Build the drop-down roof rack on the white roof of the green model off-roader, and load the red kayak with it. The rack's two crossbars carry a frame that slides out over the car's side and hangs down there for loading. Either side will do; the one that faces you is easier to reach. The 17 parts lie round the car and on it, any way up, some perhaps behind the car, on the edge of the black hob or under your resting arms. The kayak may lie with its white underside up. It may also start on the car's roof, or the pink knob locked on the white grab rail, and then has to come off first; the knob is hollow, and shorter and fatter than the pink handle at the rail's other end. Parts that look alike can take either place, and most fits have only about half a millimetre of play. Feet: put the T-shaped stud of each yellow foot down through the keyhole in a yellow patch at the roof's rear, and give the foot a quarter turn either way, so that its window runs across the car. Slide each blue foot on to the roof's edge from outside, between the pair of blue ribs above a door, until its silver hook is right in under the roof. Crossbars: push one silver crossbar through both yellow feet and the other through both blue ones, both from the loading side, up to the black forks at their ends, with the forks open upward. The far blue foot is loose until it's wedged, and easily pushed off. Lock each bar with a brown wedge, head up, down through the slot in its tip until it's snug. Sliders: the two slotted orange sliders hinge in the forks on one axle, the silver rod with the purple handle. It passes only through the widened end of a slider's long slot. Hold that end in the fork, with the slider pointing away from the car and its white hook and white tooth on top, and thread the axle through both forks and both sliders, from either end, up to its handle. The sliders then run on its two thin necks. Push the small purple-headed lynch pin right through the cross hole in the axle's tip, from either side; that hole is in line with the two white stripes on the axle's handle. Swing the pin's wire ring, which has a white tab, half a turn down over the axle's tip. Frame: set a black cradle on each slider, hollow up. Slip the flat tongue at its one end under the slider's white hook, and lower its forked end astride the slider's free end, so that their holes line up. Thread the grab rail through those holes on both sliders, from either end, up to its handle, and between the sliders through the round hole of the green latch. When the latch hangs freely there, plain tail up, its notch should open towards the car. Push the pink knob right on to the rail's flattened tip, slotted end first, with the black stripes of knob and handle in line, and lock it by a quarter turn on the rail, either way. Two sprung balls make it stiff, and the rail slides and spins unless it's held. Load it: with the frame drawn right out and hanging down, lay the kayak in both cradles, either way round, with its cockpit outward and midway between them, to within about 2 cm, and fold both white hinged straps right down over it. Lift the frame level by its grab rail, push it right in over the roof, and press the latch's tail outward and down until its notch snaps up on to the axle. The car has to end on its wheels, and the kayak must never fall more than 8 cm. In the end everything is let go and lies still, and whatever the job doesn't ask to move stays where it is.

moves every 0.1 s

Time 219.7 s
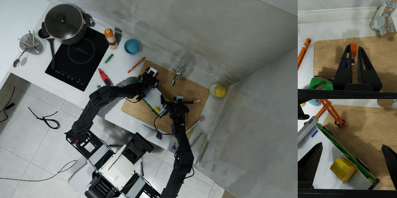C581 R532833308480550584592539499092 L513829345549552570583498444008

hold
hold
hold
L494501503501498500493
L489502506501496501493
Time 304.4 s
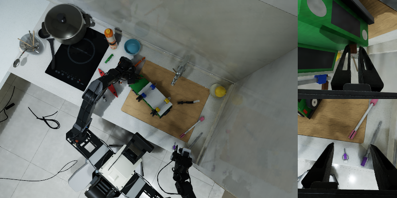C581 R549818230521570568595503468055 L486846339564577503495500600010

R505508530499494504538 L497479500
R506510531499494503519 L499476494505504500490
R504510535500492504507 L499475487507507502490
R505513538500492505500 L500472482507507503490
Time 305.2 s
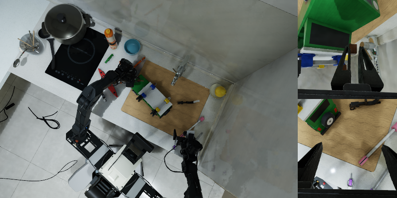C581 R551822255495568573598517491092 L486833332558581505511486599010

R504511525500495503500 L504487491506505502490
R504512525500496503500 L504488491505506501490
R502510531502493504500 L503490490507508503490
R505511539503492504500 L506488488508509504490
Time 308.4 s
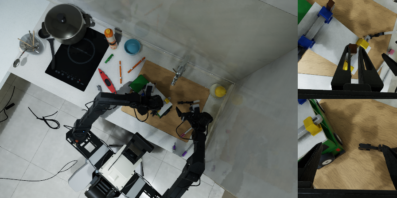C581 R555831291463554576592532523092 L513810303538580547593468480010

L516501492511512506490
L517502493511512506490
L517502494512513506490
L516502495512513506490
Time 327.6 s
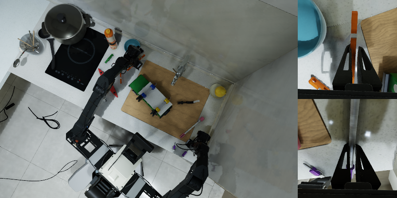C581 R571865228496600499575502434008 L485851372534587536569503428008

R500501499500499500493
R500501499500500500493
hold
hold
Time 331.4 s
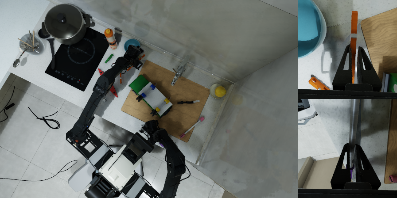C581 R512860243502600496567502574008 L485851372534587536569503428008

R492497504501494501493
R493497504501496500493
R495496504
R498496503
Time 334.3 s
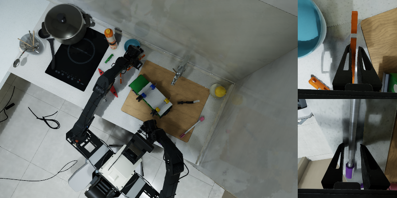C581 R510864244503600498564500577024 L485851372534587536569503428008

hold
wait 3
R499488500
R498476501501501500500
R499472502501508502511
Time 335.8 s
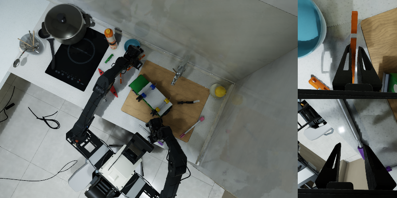C581 R512855241487598487592517534034 L485851372534587536569503428008

R506497498496518503500
R505498498496518504500
R506499498496518503500
R506498497497518503500
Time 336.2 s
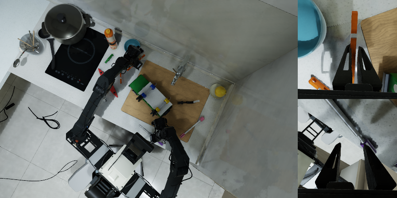C581 R513855240478596484597523508034 L485851372534587536569503428008

R505498498497518504500
R506498497496518504500
R506498498496518503500
R506498497496518503500
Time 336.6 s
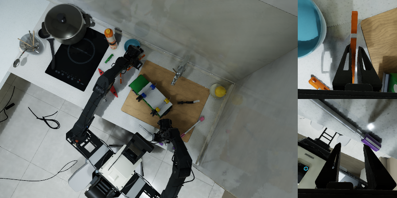C581 R514855239469594485594528481034 L485851372534587536569503428008

R506498498497518503500
R506498498497518503500
R505498497497518503500
R506498497496518504500
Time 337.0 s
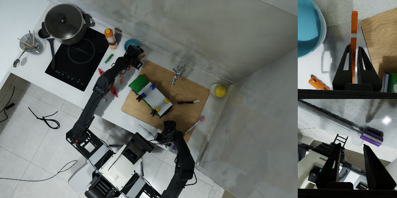C581 R516855238462592488586530459034 L485851372534587536569503428008

R506498497496518504500
R507498498497518503500
R506498497497518503500
R506498497497518503500
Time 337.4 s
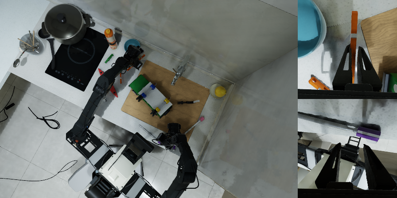C581 R517855237454589493570531436034 L485851372534587536569503428008

R505498497496518503500
R505498497496518503500
R505498497497518503500
R506498497497518504500
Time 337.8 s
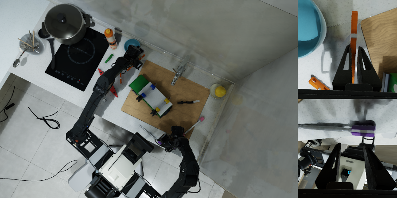C581 R519855236449586500550529418034 L485851372534587536569503428008

R506498497497518504500
R506498497496518503500
R505498496496518503500
R505498497497518503500
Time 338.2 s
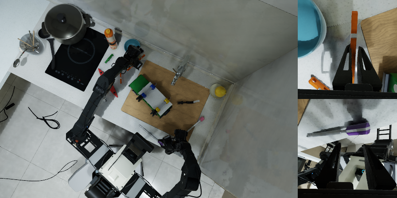C581 R520856234444583509522525406034 L485851372534587536569503428008

R506498497497518503500
R506498497497518503500
R506498497497518503500
R505498496497517504500
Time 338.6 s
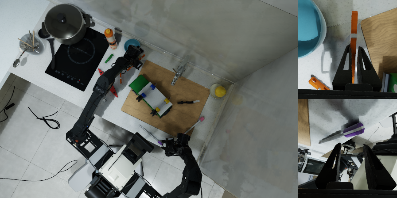C581 R522856233444581518498520402034 L485851372534587536569503428008

R505498496497517504500
R505498497496518503500
R505498497496518503500
R505498497497517503500
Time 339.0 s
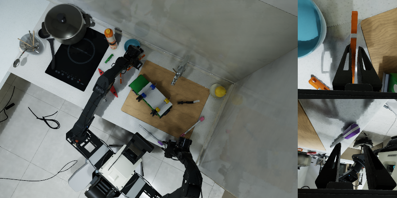C581 R524856232445579528469512406034 L485851372534587536569503428008

R505498496497518503500
R505498496497518503500
R506498496497517503500
R506499497497517503500
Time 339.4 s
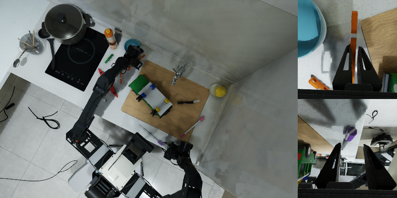C581 R526856231450578537445504416034 L485851372534587536569503428008

R505499497497518503500
R503498497498511501500
R502498498
R501498501
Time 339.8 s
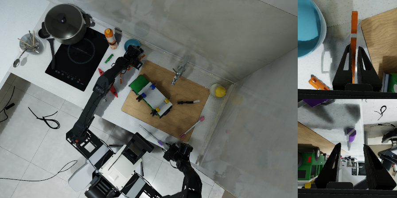C581 R527856230452578540435500424034 L485851372534587536569503428008

hold
hold
hold
hold
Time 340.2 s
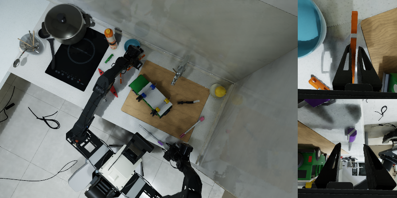C581 R527856230453578541435501424034 L485851372534587536569503428008

hold
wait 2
R495505503500499501500
R490511505
R491511503
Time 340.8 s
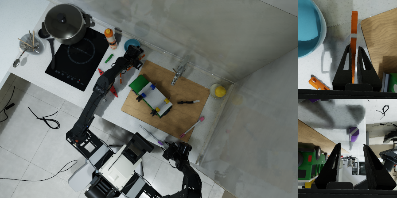C581 R525857232453578542435502424034 L485851372534587536569503428008

R491512501
R493511504500499501500
R493511503
R495509501
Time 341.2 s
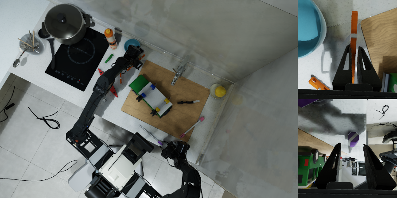C581 R524860233452577542435502424034 L485851372534587536569503428008

R495507501
R495507502
R495508502
R496507500
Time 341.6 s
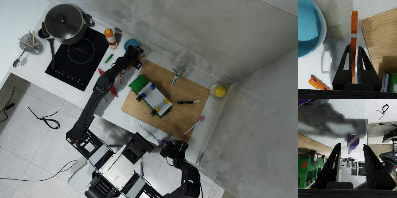C581 R522862234452577542436502423034 L485851372534587536569503428008

R497506500
R497507501
R497506501499500500467
R498504500499500500467
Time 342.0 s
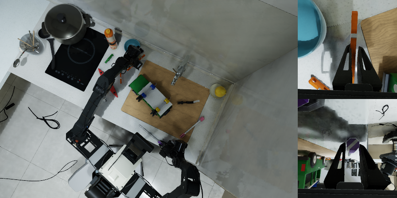C581 R521863235452577542436501423018 L485851372534587536569503428008

R499502499499499500481
R499502499499499500484
R499502499499500500484
R499502498499500500484
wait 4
R501491500 L494486493497502498493
R503481499 L488471485494504496493
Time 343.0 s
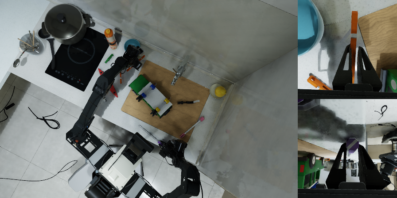C581 R521863234452578539436499423016 L484849369536588531567499426008

R511469501506501496490 L489459473491506493493
R518459508514501491490 L495456463488507492493
R519462509515502490490 L500463462489507493493
R517469507513502492490 L503471466491506494493
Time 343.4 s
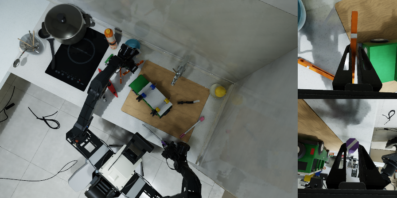C581 R526852235461578549436515425016 L482835356547587513559480422008

R516474506512502493490 L505476468491506494493
R516475506512502492490 L506480466490506494493
R517475506512502492490 L507482465490506494493
R516475505512502493490 L507482465491506494493
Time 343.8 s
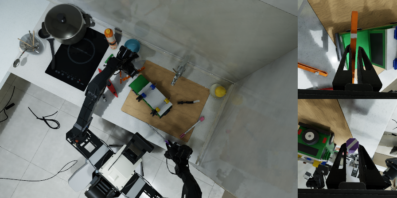C581 R531846237468575558437529428016 L484829345554584499552466422008

R516475505512502492490 L508484464491506495493
R516475505512502492490 L509484463490506494493
R516475505512502492490 L510485463489506494493
R516475504511503492490 L510487464490506495493
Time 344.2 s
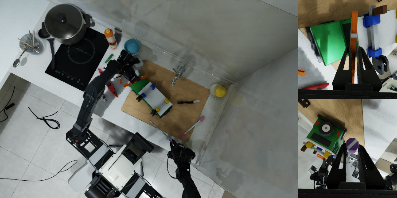C581 R537839239478570568440545434016 L488823331560578483542452423008

R516475504511502492490 L511488463490506494493
R516474504512502492490 L511488463490506494493
R516475504512502492490 L512489464491506494493
R515476504511502492490 L514489464491506494493
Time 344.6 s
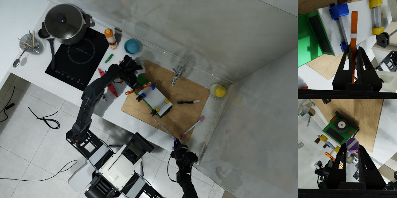C581 R543831241488561578445561443016 L493818316564569466531437429008

R515476504511502492490 L513490463490506494493
R509482502508501495490 L508494476494504496493
R502490503505501497490 L509495477495504497493
R498495506504500498490 L513495470492505496493
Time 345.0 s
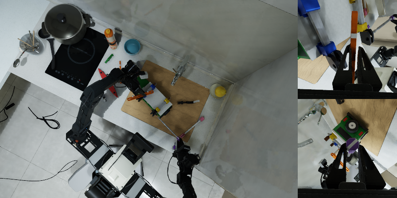C581 R547827242493557582448568449016 L496816307565563458525430433008

R496495509505499498490 L515494463490506494493
R497497506503500499490 L509497477494504496493
R498498502 L509497477495504496493
R499497500 L514497471493504495493
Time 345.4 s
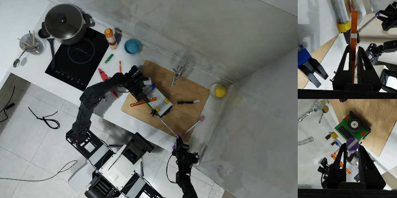C581 R546827244494554584450571451016 L502815295566553447515421441008

R500496500 L516498462491506495493
R500495500 L509499476495504497493
R500495500 L511501477495504497493
R500496500 L515503474493504497493
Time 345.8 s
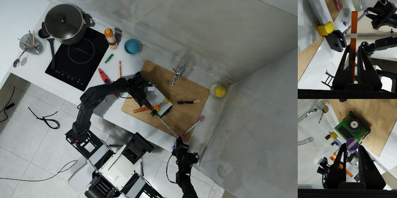C581 R546827244494554584450571451016 L506814286566546441510417446008

R500497500 L516504470493505496493
R500497500 L512507477495504498493
L510507482496503499493
L510507485496502499493
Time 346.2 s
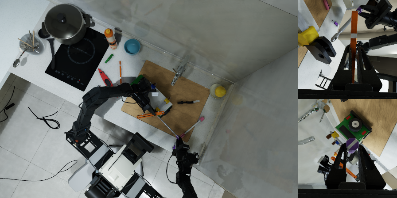C581 R546826244494554584450571451016 L511815277565539435504413451008

L509508487497502499493
L507507489
L506506491498502500493
L505505492
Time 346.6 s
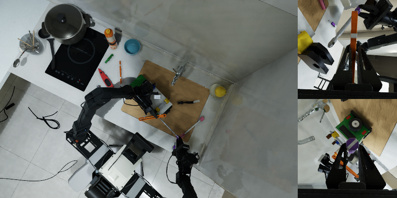C581 R546826244494553584450571451017 L514817273564536432501411454008

L505505492
L506504492498501500493
L505504493
L503504495
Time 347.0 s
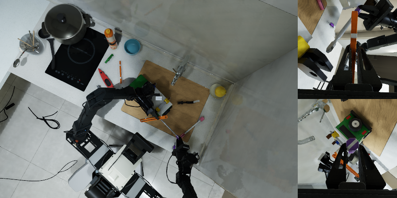C581 R546826244494553584450571451017 L516818272564535432501411455008

L501503496
L500502497
L500502498
L501501498
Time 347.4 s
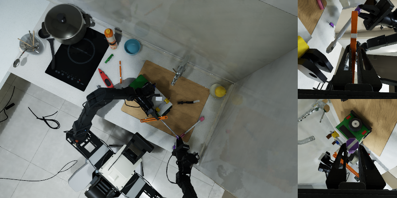C581 R546826244494553584450571451017 L516818271564535431501411455008

hold
hold
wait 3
R498501501
R496501502
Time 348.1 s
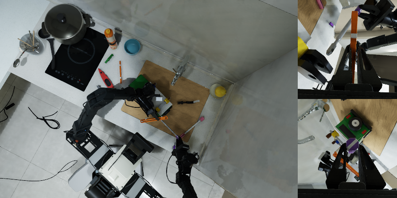C581 R545826244494553584450571451017 L516819271563535431501410456008

R495501503500501501490
R495501503
R495502504
R495502504
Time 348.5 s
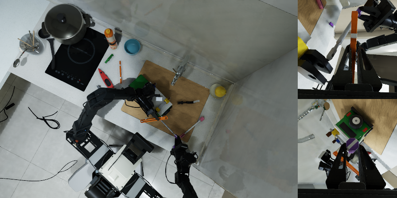C581 R543825245494553585449571452017 L516819271563535431501410456008

R496502505
R496502505
R498502504
R499501503
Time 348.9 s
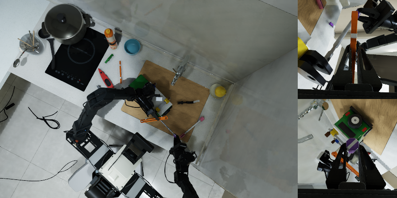C581 R542826246494553584449571452017 L516819271563535431501410456008

hold
hold
R501500501500500499490 L496498499507503497493
R502500500500499498490 L493496497514507494493
L491495495516509494493
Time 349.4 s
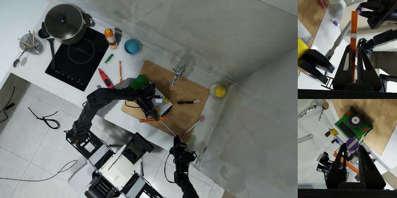C581 R542825246494553585449571452017 L515820270561540432496415447008

L492495496515509494493
L491498496514509495493
L491500496515509495493
L491500496515510495493
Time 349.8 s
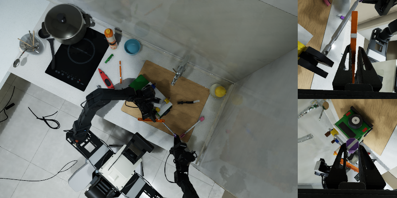C581 R542825246494553585450572452017 L511820268555552435479432429008

L492500495514511495493
L492501496513511495493
L492502495513511495493
L492503496514511495493
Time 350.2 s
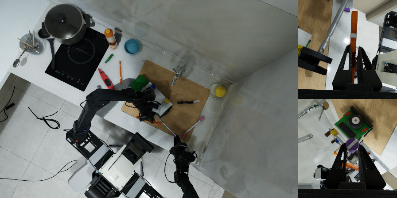C581 R542825246494553585450572452017 L509822267550560437465447422008

L492503495513512495493
L492503496513513496493
L492503496513513496493
L493504496512513496493
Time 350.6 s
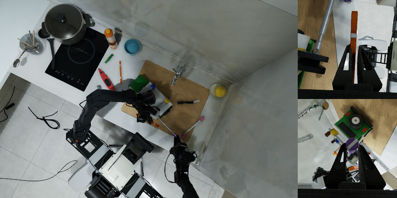C581 R542825246494553585450572452017 L506823265544568442448467421008

L492505495511514496493
L492505495511514497493
L492506495512514497493
L492506495511515497493
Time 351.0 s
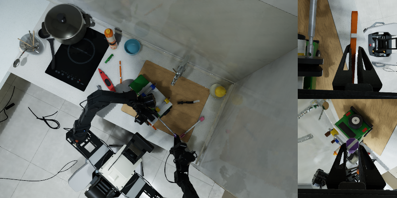C581 R542825246494553585450572451017 L503826264536577447430485430008

L492506495511515497493
L492506496511515497493
L492506495510515497493
L492507495510515498493
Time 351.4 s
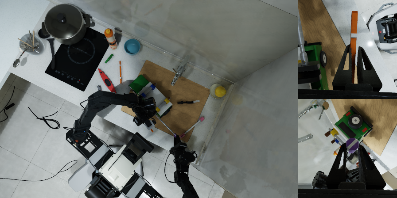C581 R542825246494553585450572451017 L500828263530583453416500445008

L491508495510516498493
L491508495509516499493
L491508495509516499493
L492508496510516498493
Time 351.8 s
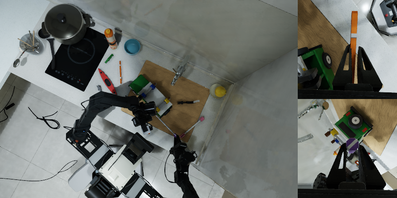C581 R542825246494553585450572451017 L497831261524589460406510466008

L492507496509517498493
L492507495509517499493
L492508495509516500493
L492509495508517499493
